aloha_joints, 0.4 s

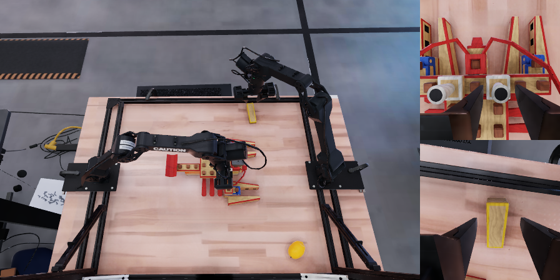R joints -50 129 110 -70 -1 32, 334 -181 72, 0 0 -100, 13 -99 0, 48. L joints -1 131 122 -62 1 0, -10 -55 121, -1 -32 -95, -100 1 1, 36. Camera -301 15 1024, 42 0 -91, -1 -100 0
[-0.010, 2.278, 2.121, -1.086, 0.017, -0.007, 0.46, -0.872, 2.256, 1.919, -1.229, -0.011, 0.564, 0.60]

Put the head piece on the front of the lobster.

[-0.011, 2.276, 2.124, -1.084, 0.017, -0.008, 0.46, -0.872, 2.256, 1.919, -1.229, -0.011, 0.564, 0.61]
